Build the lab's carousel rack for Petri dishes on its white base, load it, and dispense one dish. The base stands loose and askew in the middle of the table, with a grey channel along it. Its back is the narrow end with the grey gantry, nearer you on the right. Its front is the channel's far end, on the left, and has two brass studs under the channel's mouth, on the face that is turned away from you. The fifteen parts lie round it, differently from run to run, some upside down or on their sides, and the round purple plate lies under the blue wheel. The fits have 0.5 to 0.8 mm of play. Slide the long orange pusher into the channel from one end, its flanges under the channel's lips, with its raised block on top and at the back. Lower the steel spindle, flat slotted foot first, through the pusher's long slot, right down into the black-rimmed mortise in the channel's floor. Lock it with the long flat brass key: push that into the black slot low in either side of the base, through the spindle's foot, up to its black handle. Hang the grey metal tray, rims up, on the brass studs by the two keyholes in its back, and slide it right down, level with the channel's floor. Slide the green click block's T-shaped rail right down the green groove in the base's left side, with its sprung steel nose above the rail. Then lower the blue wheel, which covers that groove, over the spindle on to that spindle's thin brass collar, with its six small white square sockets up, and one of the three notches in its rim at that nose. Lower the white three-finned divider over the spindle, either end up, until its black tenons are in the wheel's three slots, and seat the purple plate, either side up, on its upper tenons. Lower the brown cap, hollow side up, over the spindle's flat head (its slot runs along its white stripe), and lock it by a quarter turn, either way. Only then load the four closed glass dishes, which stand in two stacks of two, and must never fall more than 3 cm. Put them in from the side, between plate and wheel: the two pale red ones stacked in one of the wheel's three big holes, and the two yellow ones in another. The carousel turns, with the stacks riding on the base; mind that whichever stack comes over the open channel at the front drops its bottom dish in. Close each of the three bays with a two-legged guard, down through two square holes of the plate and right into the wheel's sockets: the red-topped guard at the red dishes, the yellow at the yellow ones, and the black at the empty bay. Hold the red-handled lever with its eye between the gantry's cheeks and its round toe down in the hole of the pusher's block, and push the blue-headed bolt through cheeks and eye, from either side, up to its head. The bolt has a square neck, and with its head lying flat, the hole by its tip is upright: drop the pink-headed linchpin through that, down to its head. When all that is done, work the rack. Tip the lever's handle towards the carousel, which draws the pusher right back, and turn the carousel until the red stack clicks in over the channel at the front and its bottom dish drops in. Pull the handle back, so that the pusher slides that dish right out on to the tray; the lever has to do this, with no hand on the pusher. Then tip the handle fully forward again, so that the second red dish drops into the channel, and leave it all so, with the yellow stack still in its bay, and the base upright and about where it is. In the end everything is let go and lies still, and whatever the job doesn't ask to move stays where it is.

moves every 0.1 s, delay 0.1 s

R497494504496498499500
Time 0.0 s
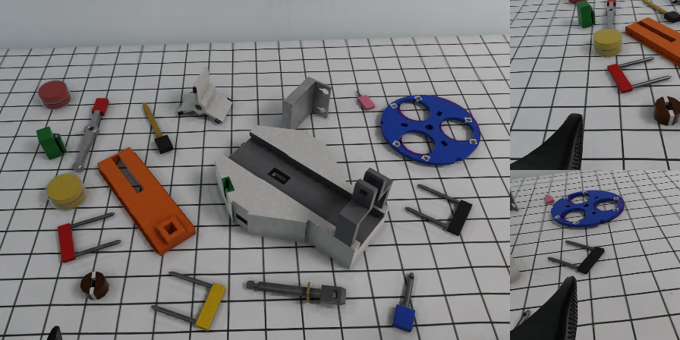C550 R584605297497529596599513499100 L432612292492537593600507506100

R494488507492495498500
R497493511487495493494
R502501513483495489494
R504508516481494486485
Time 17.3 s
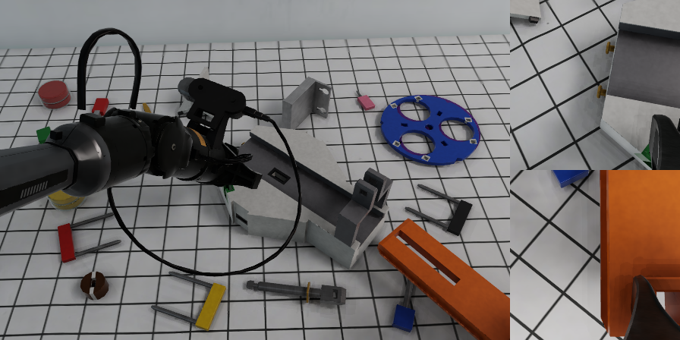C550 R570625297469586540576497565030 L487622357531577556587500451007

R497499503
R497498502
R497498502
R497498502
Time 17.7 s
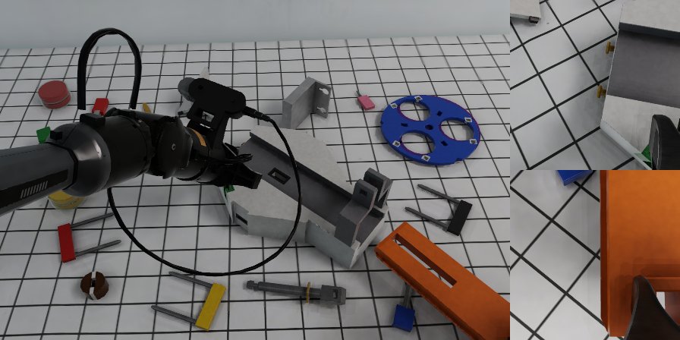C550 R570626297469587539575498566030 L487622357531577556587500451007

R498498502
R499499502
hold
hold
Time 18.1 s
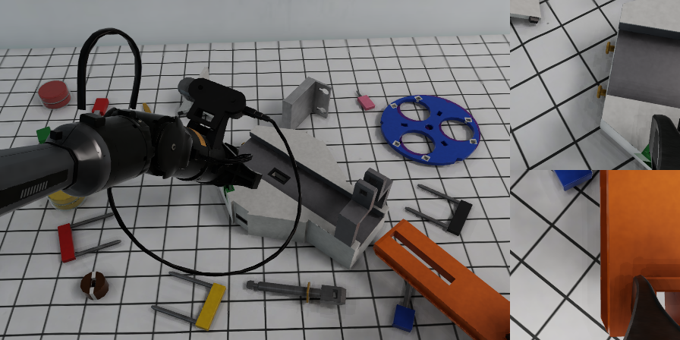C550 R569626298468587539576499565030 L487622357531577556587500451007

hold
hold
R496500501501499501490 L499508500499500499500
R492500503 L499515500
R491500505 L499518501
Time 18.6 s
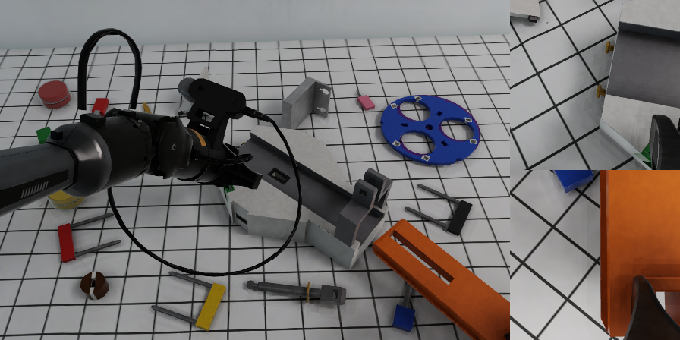C550 R568626298467586538575499566030 L488623357532577556587499451007

R493500507501500501490 L497519500
R495500508 L496518500
R496499508 L495517499
R497501506 L496512499
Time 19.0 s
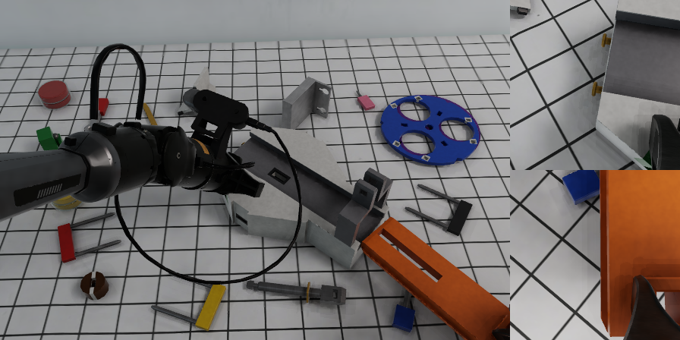C550 R566626299466586538574500567030 L488628357532577556587499450007

R499502504500502499490 L496508499
R500503503499501498490 L495508498
R500503502498501498490 L495508498
R500503500 L495508497
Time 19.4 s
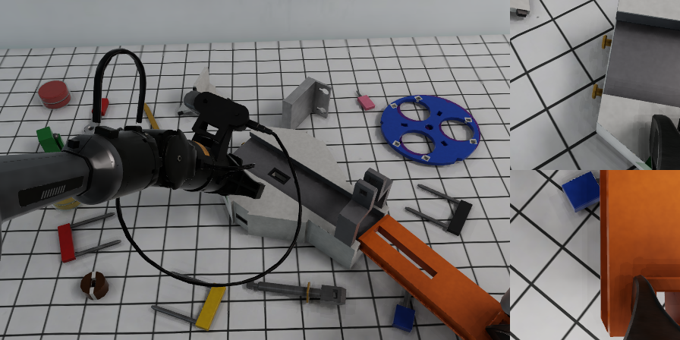C550 R565627300466586538575501566030 L488628357533576557587500450007

R499502497 L495508497
R499502496 L496508497
R498502494 L496507497
R498502493 L496507497
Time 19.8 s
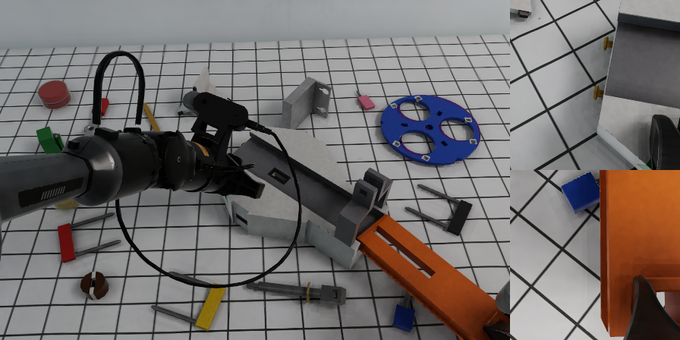C550 R564627301467587538576500565030 L488628358533575557587499451007

R497502492 L496507497
R499502494 L497506497
R500502495 L497506497
R501502496500497499490 L497506497
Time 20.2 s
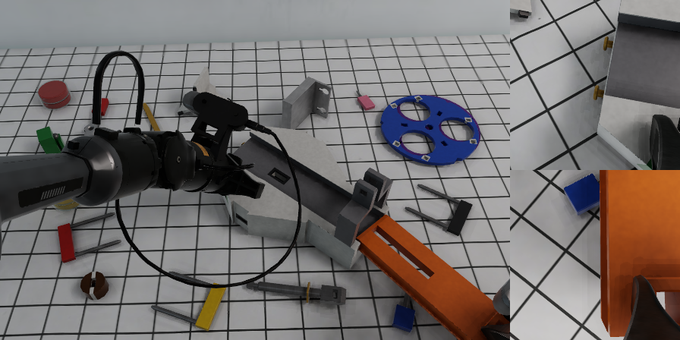C550 R564627300468587538577500564030 L488628358533575557587499451007

R501502497500497499490 L497506497
R501502498499496499490 L497505497
R502502498499497500490 L497505497
R501502498499497500490 L497505497
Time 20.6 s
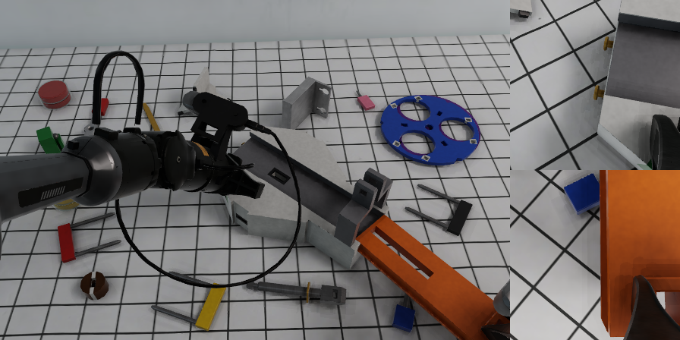C550 R564627300467587538575499566030 L488628358533575557587499451007

R501502498499497500490 L498505497
R501502499498497500490 L498505497
R501502499498497500490 L497505497
R501502499498497500490 L498505497
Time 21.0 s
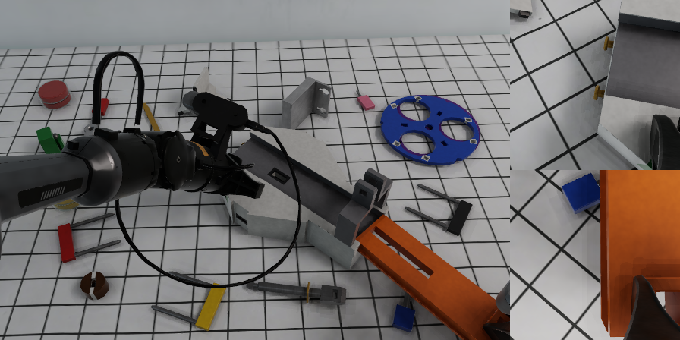C550 R565627301466587537574500568030 L488628358533575557587499451007

R501502499498497501490 L498505497
R501502499498497501490 L498505497
R500502499498497501490 L498505497
R500502500499497501490 L498505497
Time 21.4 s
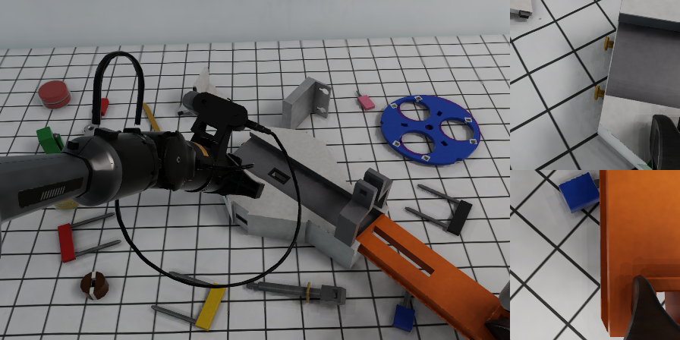C550 R565627302465586536572500569030 L488628358533575558587499451007

R500502500499497501490 L498505497
R500502501499497501490 L498505497
R500501501498497501490 L498505497
R500501501 L498505497
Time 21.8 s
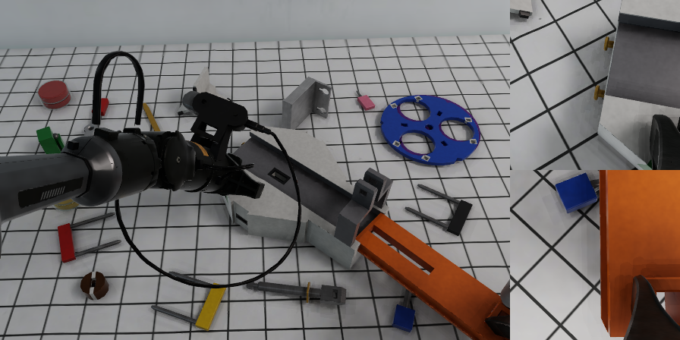C550 R566627303464586536570499571030 L488628358533575558587499451007

R500501501499498501490 L498505497
R500501502499498501490 L498505497
R501501502499497501490 L498505497
R501500502 L498505497
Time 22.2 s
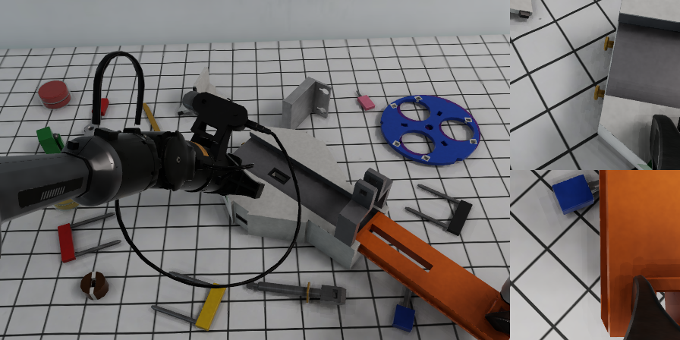C550 R566627305463586535568499573030 L488628358533575558587499451007

R501500502499497501490 L498505497
R500500504499497501490 L498505497
R500500505500497501490 L498505497
R500500506500496501490 L498505497
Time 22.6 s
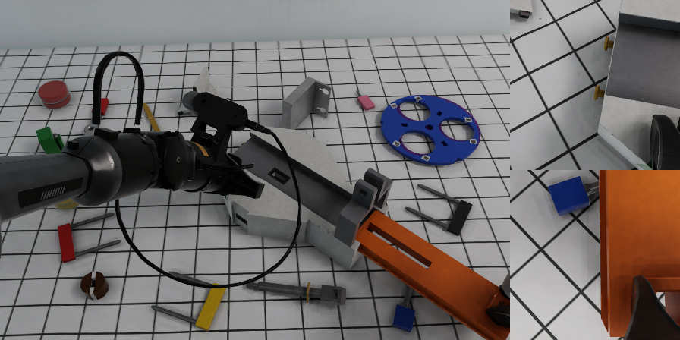C550 R566627306462586533566499575030 L488628358533575558587499451007

R500500506500496501490 L498505497
R500500504 L498505497
L498505497
L498505497
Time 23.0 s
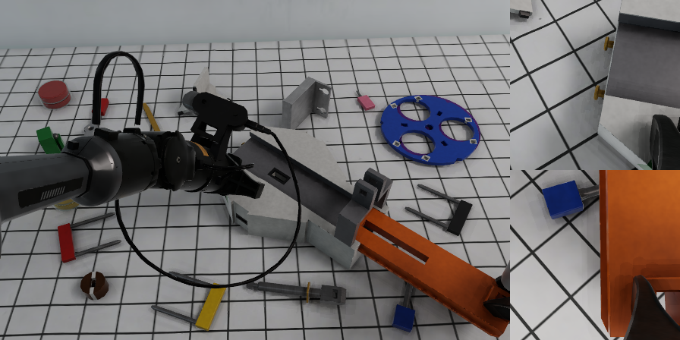C550 R566627309461586533562499578030 L488628358533575558587499451007

L498505497
L498505497
L498505497
L498505497
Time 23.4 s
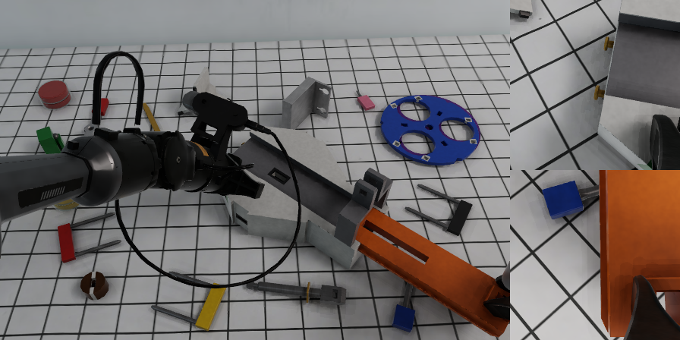C550 R567627308460586532563500578030 L488628358533575558587499451007

L498505497
L498505497
L498505497
L498505497
L498505497
L498505497
L498505497
R496500502 L498505497
R492501505500501501490 L498505497
R484500513 L498505497
R478500520 L498505497
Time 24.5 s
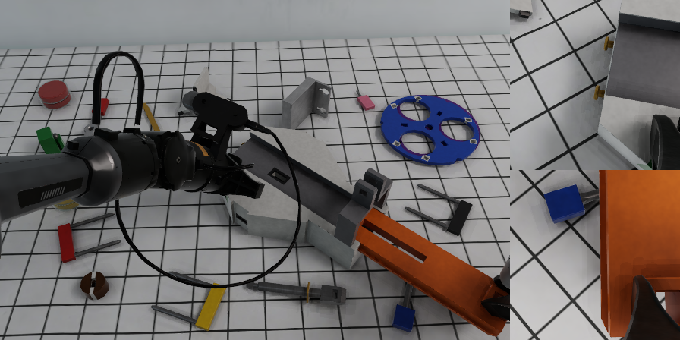C550 R565627310460586532563501578030 L488628358533575558587499451007

R472500525 L498505497
R469500527 L498504497
R467500530 L498504497
R467500530 L499505497
